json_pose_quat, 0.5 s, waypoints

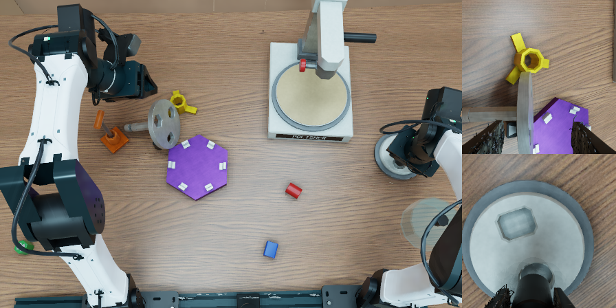R 307 -364 57, 19 -15 -97, -64 -77 -1, 25. L 434 213 163, 21 -46 -86, -15 -89 43, 44. Camera 26 45 903, 33 -1 -94, -3 -100 1
{"right": {"position": [0.307, -0.364, 0.057], "rotation": [0.038, 0.933, -0.339, 0.113], "gripper": 0.025}, "left": {"position": [0.434, 0.213, 0.163], "rotation": [0.232, 0.964, -0.050, 0.123], "gripper": 0.044}}

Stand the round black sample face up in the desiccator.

{"right": {"position": [0.306, -0.364, 0.054], "rotation": [0.042, 0.935, -0.334, 0.112], "gripper": 0.000}, "left": {"position": [0.420, 0.217, 0.129], "rotation": [0.211, 0.974, -0.041, 0.072]}}
